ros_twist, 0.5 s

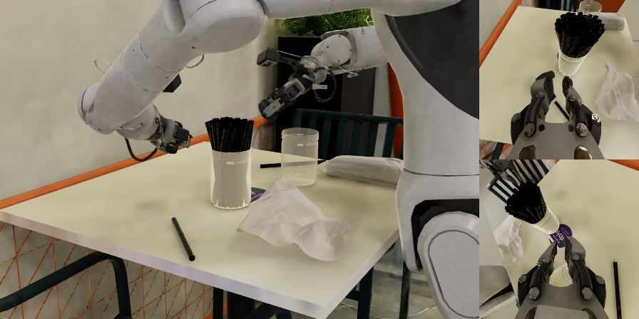R 453 -139 186, 38 74 -56, 74 -60 -29, 14. L 480 167 173, 9 -89 -44, -99 -12 4, 14. Camera -227 1085 447, 51 -82 -26, -85 -53 0

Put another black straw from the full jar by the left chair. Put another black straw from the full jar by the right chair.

right_twist: {linear: {x: -0.025, y: 0.057, z: 0.021}, angular: {x: 0.21, y: -0.10, z: -0.02}}
right_gripper: {position: 0.013}
left_twist: {linear: {x: 0.001, y: -0.014, z: 0.027}, angular: {x: -0.22, y: -0.10, z: -0.17}}
left_gripper: {position: 0.013}
